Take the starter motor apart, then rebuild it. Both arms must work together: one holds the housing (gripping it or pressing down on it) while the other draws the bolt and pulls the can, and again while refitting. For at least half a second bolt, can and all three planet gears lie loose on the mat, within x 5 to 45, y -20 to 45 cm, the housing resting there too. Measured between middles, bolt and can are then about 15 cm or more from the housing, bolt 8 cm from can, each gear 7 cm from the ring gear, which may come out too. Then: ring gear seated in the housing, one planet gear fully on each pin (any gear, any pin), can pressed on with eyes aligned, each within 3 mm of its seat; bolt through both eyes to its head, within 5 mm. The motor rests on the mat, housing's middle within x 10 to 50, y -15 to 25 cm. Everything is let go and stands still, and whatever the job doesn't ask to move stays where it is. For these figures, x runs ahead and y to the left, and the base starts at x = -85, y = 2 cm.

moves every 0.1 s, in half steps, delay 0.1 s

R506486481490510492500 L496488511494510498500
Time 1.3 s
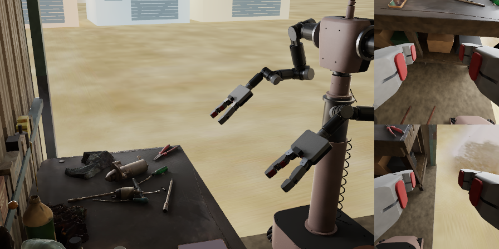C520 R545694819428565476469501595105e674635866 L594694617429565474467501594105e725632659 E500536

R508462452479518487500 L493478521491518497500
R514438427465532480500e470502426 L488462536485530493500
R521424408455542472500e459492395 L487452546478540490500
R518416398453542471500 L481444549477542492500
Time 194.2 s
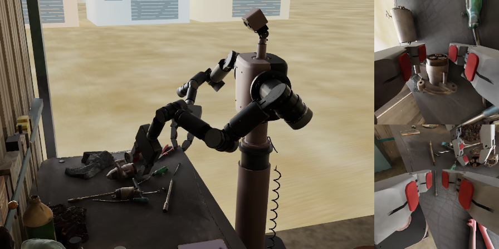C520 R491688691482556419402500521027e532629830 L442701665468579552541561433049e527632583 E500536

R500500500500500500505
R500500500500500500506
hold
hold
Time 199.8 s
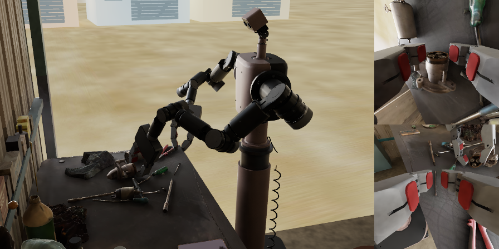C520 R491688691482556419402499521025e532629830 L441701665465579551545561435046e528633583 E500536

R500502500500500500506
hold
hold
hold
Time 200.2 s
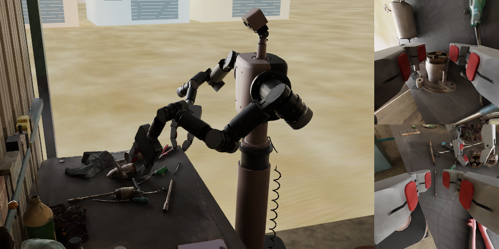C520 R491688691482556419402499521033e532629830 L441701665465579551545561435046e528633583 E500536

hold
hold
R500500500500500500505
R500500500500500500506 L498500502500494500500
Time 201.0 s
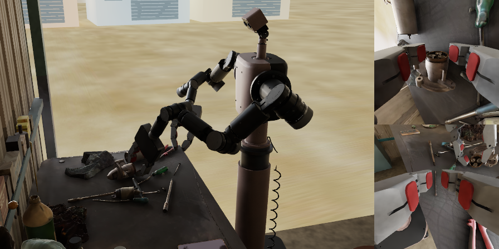C520 R491688691482556419402499521027e532629830 L440701665461579548550561438046e529635584 E500536

R500500500500500500506 L497502508500486500500
R500500500500500500506 L497502506500486498500
L497500508500488500500
L503500510500492500500
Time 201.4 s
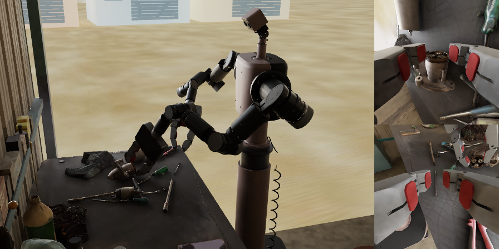C520 R491688691482556419402499521033e532629830 L439701667456579543557561445046e530637588 E500536

L511500513
L513500513
R500500500500500500505 L515500515
R500500500500500500506 L515500515
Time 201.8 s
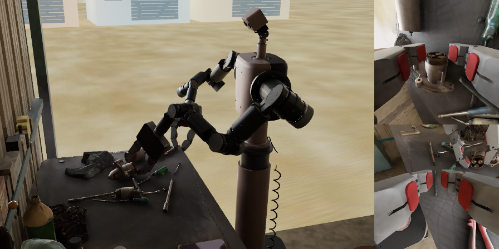C520 R491688691482556419402499521029e532629830 L440701668455579541558561446046e531639590 E500536

L513500513
L507502509500500500460
L502502502500500500460
L500500500500500500496
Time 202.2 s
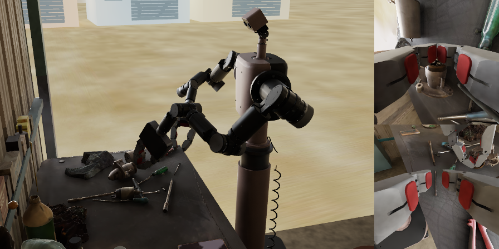C520 R491688691482556419402499521030e532629830 L443701671455579542558561446009e532640591 E500536

hold
R500500500500500500506
R500500500500500500505
hold
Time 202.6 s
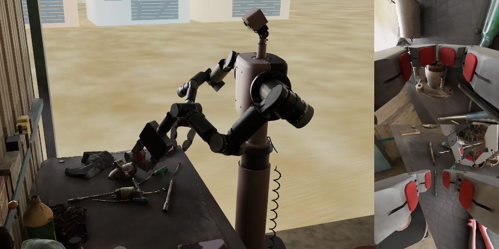C520 R491688691482556419402499521033e532629830 L443701671455579542558561446000e532640591 E500536

hold
hold
hold
R500500500500500500506
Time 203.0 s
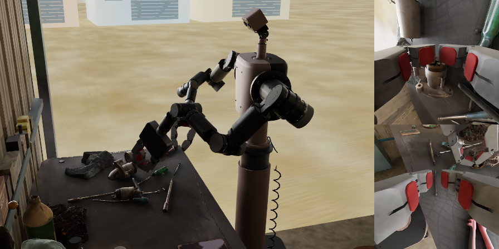C520 R491688691482556419402499521026e532629830 L443701671455579542558561446000e532640591 E500536

R500500500498500500506
hold
hold
hold
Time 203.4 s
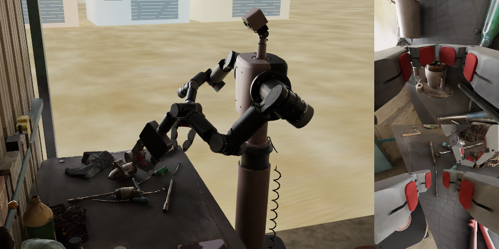C520 R491688691482555418402500521032e532629830 L443701671455579542558561446000e532640591 E500536

hold
hold
R500502500500500500506
hold
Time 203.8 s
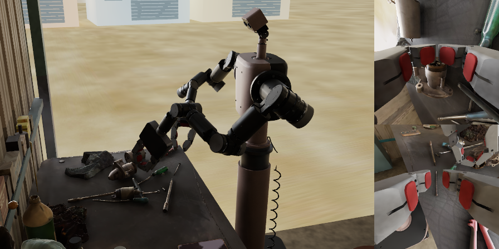C520 R491688691482555418402500521033e532629830 L443701671455579542558561446000e532640591 E500536

hold
hold
hold
hold
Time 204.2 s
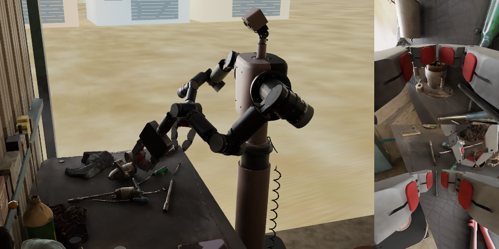C520 R491688691482555418402500521026e532629830 L443701671455579542558561446000e532640591 E500536

R500500500500500500506
R500500500500500500505
hold
hold
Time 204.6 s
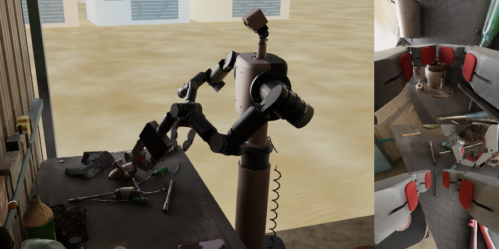C520 R491688691482555418402500521033e532629830 L443701671455579542558561446000e532640591 E500536

hold
R500500500500500500505
R500500500500500500506
hold
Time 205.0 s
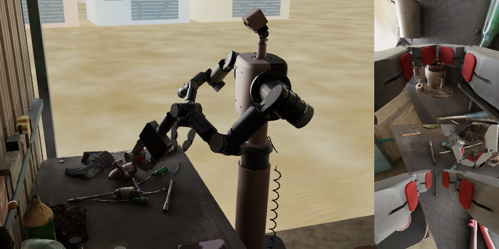C520 R491688691482555418402500521032e532629830 L443701671455579542558561446000e532640591 E500536

hold
hold
hold
hold
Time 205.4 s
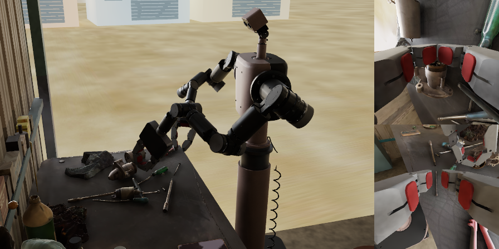C520 R491688691482555418402500521026e532629830 L443701671455579542558561446000e532640591 E500536

R500500500500500500506
R500500500500500500506
hold
hold
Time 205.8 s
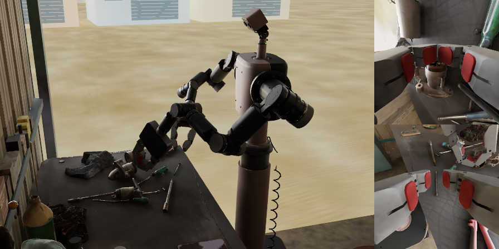C520 R491688691482555418402500521033e532629830 L443701671455579542558561446000e532640591 E500536

hold
hold
hold
R500502500500500500506 L507498509
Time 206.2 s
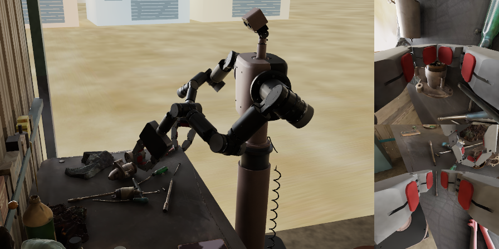C520 R491688691482555418402500521025e532629830 L443701671455579542558561446000e532640591 E500536

R500502500500500500505 L517494517
L520494522
L520496522e512512521
L518490520e510510521
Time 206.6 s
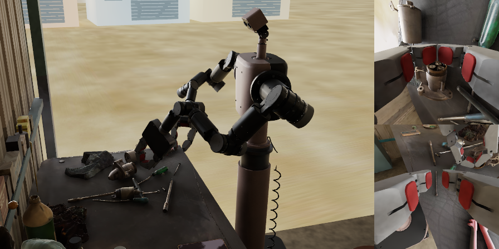C520 R491688691482555418402500521030e532629830 L446700674455579542558561446000e533640592 E500536

L518486520
R500500500500500500506 L513476515
R500500502500500500506 L507468511
L501480506
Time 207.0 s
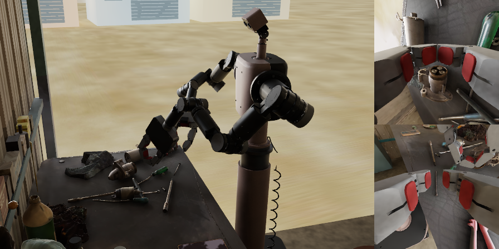C520 R491688691482555418402500521033e532629830 L449696678455579541558561446000e534641596 E500536

L500496502
hold
hold
hold
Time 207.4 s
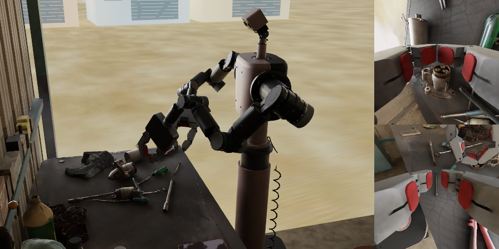C520 R491688691482555418402500521026e533629830 L449694678455579541558561446000e533640597 E500536

R500500500500500500506
R500500500500500500505
hold
hold
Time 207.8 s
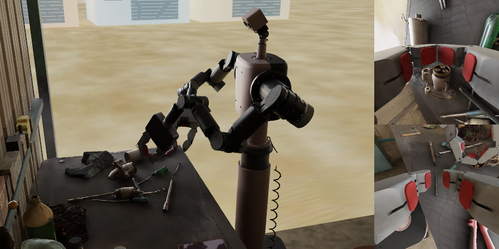C520 R491688691482555418402500521032e533629830 L449694678455579541558561446000e533640597 E500536

hold
hold
R500500500500500500506
R500500500500500500505
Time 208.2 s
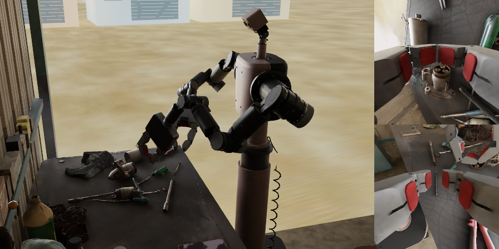C520 R491688691482555418402500521031e533629830 L449694678455579541558561446000e533640597 E500536

hold
hold
hold
hold
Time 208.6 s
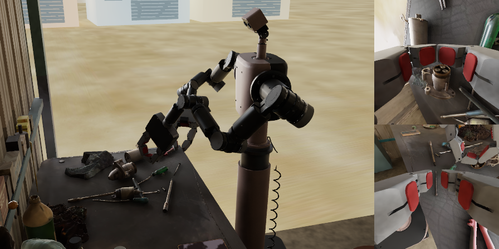C520 R491688691482555418402500521025e533629830 L449694678455579541558561446000e533640597 E500536

R500502500500500500506
R500502500500500500505
hold
hold
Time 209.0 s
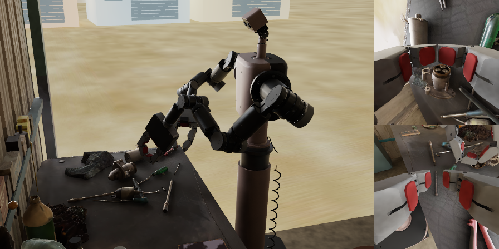C520 R491688691482555418402500521032e533629830 L449694678455579541558561446000e533640597 E500536

hold
hold
R500500500500500500506
R500500500500500500506
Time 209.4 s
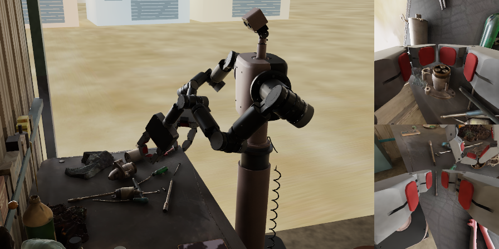C520 R491688691482555418402500521030e533629830 L449694678455579541558561446000e533640597 E500536

hold
hold
hold
hold
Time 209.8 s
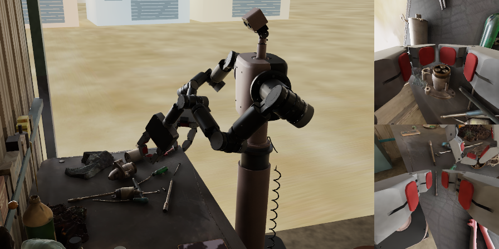C520 R491688691482555418402500521026e533629830 L449694678455579541558561446000e533640597 E500536

R500500500500500500505
R500500498500500500506
hold
hold
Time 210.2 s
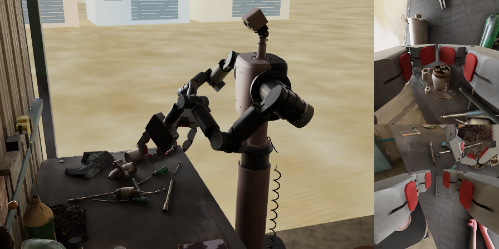C520 R491688691482555418402500521033e533629830 L449694678455579541558561446000e533640597 E500536

hold
hold
R500500500500500500505
R500500500500500500506
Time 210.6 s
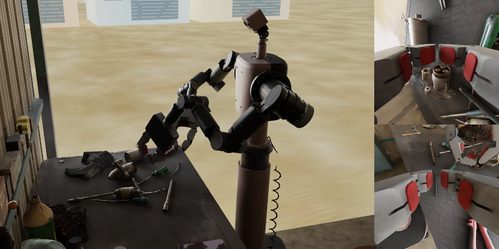C520 R491688691482555419402500521029e533629830 L449694678455579541558561446000e533640597 E500536

hold
hold
hold
hold
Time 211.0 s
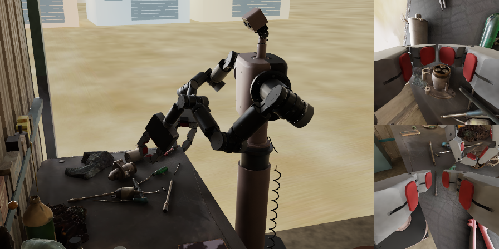C520 R491688691482555419402499521029e533629830 L449694678455579541558561446000e533640597 E500536

hold
R500500500500500500506
R500500500500500500506
hold
